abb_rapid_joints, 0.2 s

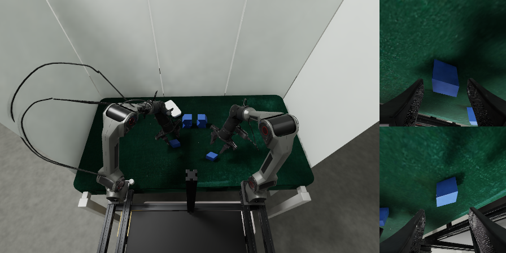R joints 18 100 -50 26 58 50, 207 -152 90, -27 33 -90, -76 -65 0, 60. L joints -27 119 -69 -24 54 -53, 275 83 50, -26 -23 -94, 68 -73 -1, 59. Camera -242 -12 941, 56 0 -83, 0 -100 0
T_ROB_R: MoveAbsJ [17.7,100.3,-49.9,26.5,57.9,50.1], vmax, fine, tool0;
T_ROB_R: g_MoveTo 60.0;
T_ROB_L: MoveAbsJ [-26.8,118.7,-69.5,-23.7,54.5,-53.3], vmax, fine, tool0;
T_ROB_L: g_MoveTo 59.1;

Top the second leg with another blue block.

T_ROB_R: g_MoveTo 59.7;
T_ROB_L: MoveAbsJ [-28.2,121.0,-67.8,-25.2,50.2,-51.3], vmax, fine, tool0;
T_ROB_L: g_MoveTo 52.0;
